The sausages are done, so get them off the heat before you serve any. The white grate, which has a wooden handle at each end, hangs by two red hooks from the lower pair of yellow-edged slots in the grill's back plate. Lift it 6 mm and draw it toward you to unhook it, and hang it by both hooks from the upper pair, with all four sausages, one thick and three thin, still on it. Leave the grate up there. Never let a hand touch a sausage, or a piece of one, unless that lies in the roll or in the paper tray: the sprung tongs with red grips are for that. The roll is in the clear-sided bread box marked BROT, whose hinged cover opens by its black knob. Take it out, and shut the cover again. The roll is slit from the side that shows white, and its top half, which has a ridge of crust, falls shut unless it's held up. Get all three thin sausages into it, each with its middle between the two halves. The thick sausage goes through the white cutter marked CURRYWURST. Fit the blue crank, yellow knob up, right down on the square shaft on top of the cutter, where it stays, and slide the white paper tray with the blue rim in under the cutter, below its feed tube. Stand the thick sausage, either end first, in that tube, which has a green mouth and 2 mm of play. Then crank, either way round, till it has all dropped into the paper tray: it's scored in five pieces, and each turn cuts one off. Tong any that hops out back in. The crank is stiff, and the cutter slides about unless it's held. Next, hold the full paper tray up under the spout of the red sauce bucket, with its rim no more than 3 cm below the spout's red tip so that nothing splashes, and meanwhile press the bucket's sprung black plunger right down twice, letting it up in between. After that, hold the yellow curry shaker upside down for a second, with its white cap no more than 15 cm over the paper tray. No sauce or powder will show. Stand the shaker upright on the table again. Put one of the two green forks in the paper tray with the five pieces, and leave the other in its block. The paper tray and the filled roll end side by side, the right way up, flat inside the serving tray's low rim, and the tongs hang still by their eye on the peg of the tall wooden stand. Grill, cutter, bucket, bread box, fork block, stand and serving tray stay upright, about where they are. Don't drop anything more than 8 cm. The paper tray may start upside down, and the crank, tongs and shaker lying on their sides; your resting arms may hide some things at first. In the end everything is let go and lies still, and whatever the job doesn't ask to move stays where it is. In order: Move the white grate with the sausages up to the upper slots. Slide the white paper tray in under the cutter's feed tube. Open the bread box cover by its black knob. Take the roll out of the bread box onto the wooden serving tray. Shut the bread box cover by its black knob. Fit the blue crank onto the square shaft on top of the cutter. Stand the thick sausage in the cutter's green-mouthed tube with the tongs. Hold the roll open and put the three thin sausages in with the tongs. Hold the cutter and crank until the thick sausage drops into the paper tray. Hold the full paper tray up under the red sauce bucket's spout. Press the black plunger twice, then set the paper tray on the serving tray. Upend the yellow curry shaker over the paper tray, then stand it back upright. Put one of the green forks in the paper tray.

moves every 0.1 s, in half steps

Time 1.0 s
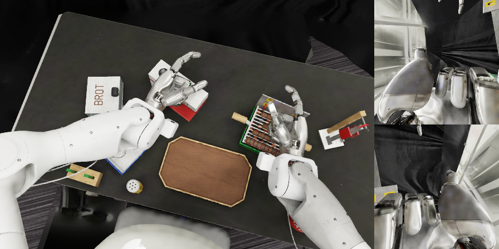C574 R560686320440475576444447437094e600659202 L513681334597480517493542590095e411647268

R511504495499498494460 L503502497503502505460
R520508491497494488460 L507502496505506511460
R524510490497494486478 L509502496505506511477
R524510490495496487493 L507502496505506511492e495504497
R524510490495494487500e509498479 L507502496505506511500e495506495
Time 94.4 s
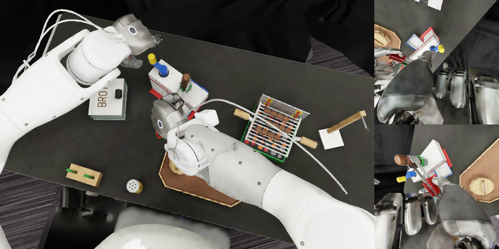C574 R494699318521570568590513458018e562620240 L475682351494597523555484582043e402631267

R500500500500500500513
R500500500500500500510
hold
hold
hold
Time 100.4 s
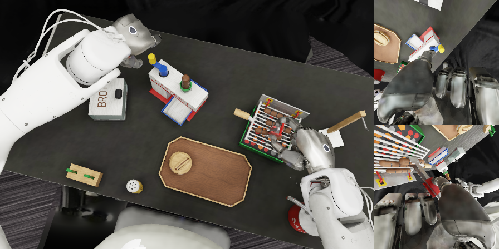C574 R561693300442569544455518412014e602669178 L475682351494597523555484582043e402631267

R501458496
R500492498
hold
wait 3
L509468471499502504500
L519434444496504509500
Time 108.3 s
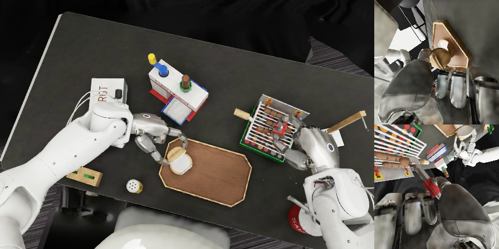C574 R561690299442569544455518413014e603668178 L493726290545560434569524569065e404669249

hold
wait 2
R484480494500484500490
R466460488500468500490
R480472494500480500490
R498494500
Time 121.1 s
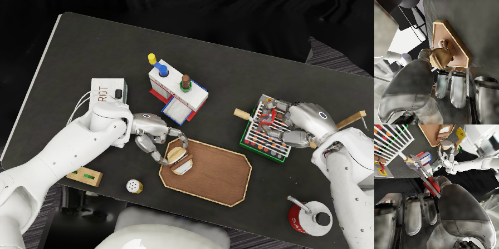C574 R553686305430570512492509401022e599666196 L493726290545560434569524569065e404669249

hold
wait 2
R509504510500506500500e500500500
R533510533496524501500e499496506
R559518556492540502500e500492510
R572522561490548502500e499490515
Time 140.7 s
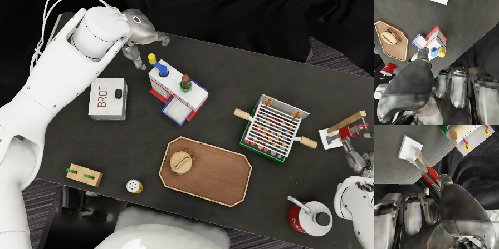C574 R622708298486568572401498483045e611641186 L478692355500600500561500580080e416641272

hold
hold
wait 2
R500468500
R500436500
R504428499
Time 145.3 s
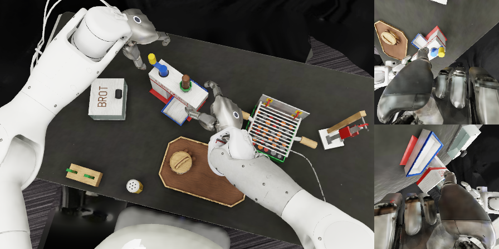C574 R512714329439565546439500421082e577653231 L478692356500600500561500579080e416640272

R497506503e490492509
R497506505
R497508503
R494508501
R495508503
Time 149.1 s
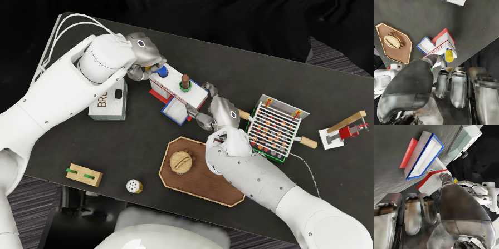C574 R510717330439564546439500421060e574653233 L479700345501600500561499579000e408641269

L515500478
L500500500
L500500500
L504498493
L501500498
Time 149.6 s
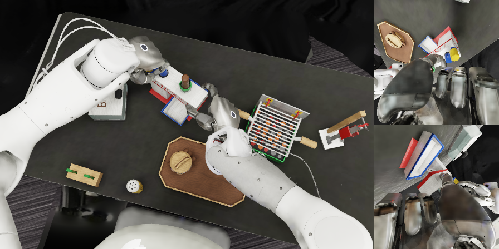C574 R510717330439564546439500421060e574653233 L481700342501600500561499579000e407641268

hold
L500502500500500500540
L498502500500500500540
L498500500500500500526
L500500500500500500508
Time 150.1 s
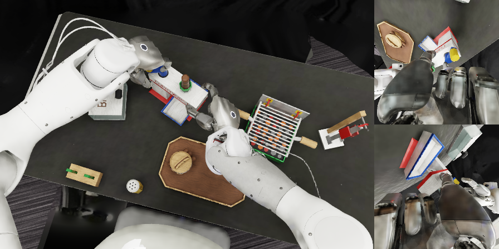C574 R510717330439564546439500421060e574653233 L481700342501600500561499580039e407641268

hold
hold
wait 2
L500470500
L500440500
L498460500
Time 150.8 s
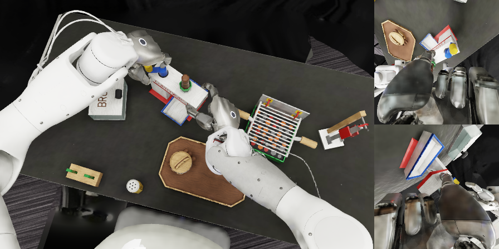C574 R510717330439564547439500421060e574653233 L481694342501600500561499580041e406639268

L498492500
hold
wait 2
L494504508
L488506517
L489506521
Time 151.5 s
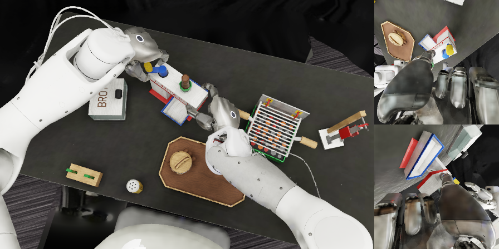C574 R510717330439564547439500421060e574653233 L479694345501600500560500580041e407638269

L490506519
L491504514
L491504514
L493504514
L495504512
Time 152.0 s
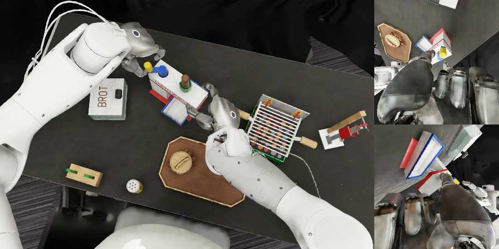C574 R510717330439564547439500421060e574653233 L477695348501600500560500580041e409638270

L498502507
L499504502
L500508500
L500510500
L500510500
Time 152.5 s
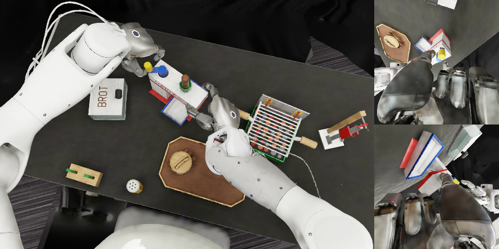C574 R510717330439564547439500421060e574653233 L477697349501600500561499580041e409639270

L500510500
L500508500
L500508502
L500508502
L500508500
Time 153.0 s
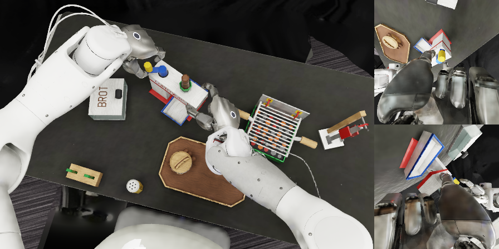C574 R510717330439564547439500421060e574653233 L477699349501600500561499580041e410640270

L498508500
L500508500
L500508502
L500508502
L500508500
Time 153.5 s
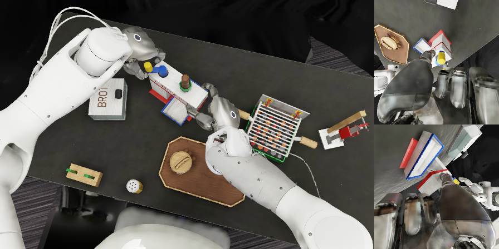C574 R510717330439564547439500421060e574653233 L477701349501600500561499580041e410641270

L500504500500500502460
L500502500500500502460
L500500500500500500489
L498500500500500500490
L498500500500500500490
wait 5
L500500500500500500514
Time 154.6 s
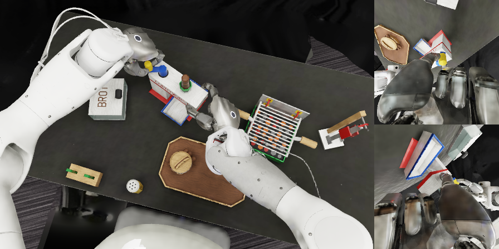C574 R510717330439564547439500421060e574653233 L477701349500600500561500579014e410641270

L500500500500500500512
L500500500500500500506
hold
hold
hold
L497500503
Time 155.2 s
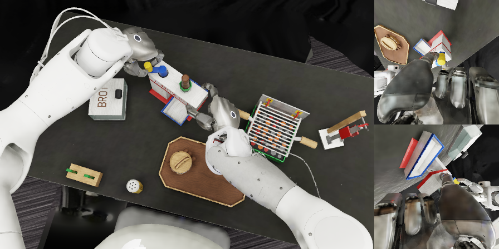C574 R510717330439564547439500421060e574653233 L476701349500600500561500579020e410641270

L495500505
L497500503
L499500502500500500479
L499500502500500500479
L498500500500500502486
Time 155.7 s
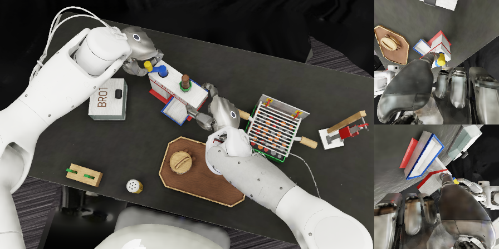C574 R510717330439564547439500421060e574653233 L476702350500600500561500579018e411641270

L498500500500500502486
L498500500500498500486
hold
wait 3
L504496491
L507494480
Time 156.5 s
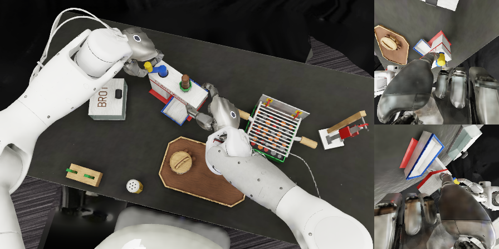C574 R510717330439564546439500421060e574653233 L477701348500600500560500580018e410641270

L508494475
L507496478
L512498481
L518498479
L522498478
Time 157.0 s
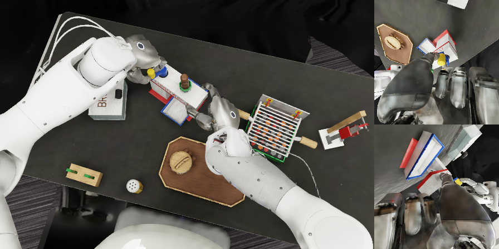C574 R510717330439564546439500420060e574653233 L479701343499600500560500580017e407641268

L517498484
L520498489
L528498489
L534498488
L524498490
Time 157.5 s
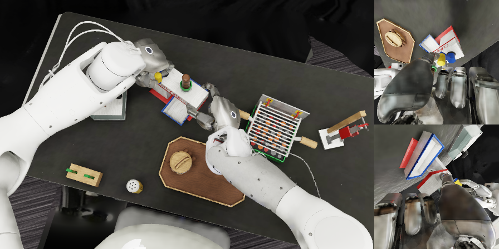C574 R510717330439564547439500421060e574653233 L484701340499600500560500580017e408642269

L524498496
L529498501
L534498504
L523498503
L520498507
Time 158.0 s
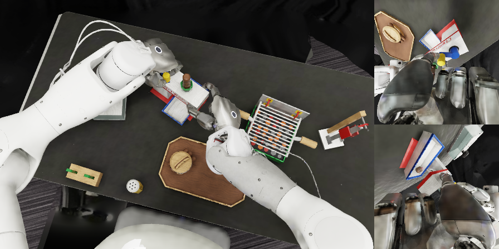C574 R511717330439564547439500421060e574653233 L490701341500600499560501580017e413643270

L522498515
L523498519
L516498515
L510498518
L510498526
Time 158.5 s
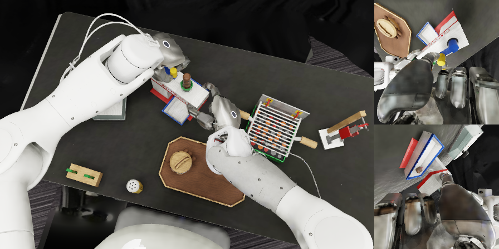C574 R511717330439564547439500421060e574653233 L495701345501600499561501580017e419643273

L509498529
L505498521
L501498520
L496498528
L495498530
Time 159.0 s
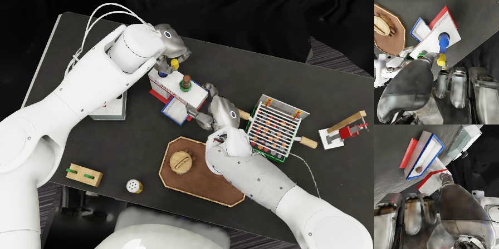C574 R510716330439564547439500420060e574653233 L495700351500600499560500580017e425642275

L496498519
L494498516
L486498520
L483498523
L487498515
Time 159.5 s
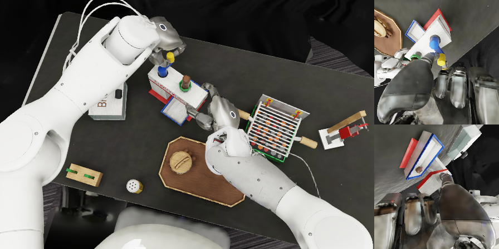C574 R510716330439564546440500420060e574653233 L492701356500600499560500580017e428641276

L486498510
L478498511
L472498511
L481498507
L482498502
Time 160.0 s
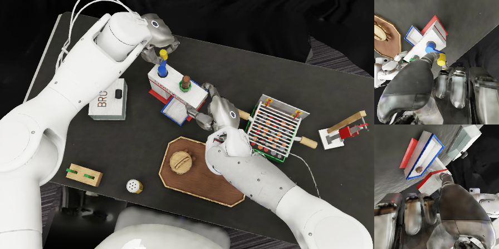C574 R510716330439564546440500420060e574653233 L487700358500600500560500580017e426640275

L477498497
L472500496
L481500498
L484498492
L480498484
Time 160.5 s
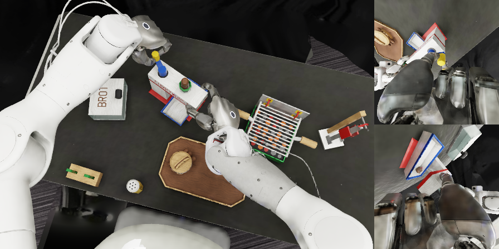C574 R510717330439564546439500420060e574653233 L481700357500600500560500580017e420640274

L477500483
L487500489e478488495
L490500486e478486495
L491498478
L490498474
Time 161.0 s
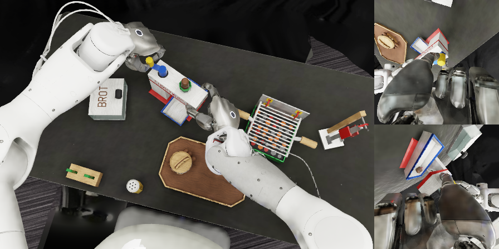C574 R510717330439564546439500420060e574653233 L477701352500600500560500580017e413638272

L494498483
L500500484
L505500476
L506498472
L504498481
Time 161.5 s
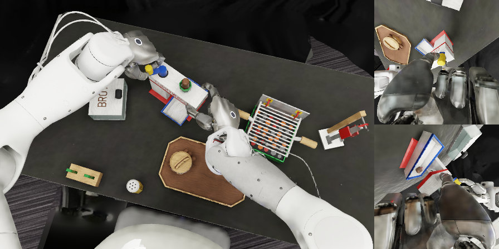C574 R510717330439564546439500420060e574653233 L477701346500600500560500580017e408638269

L510500483
L518500479
L519498477
L515498484
L518498490
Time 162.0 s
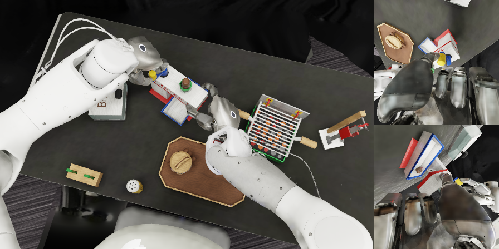C574 R510717330439564547439500421060e574653233 L480701342499600500560500580017e407639269

L526498488
L532498486
L524498490
L524498496
L531498501
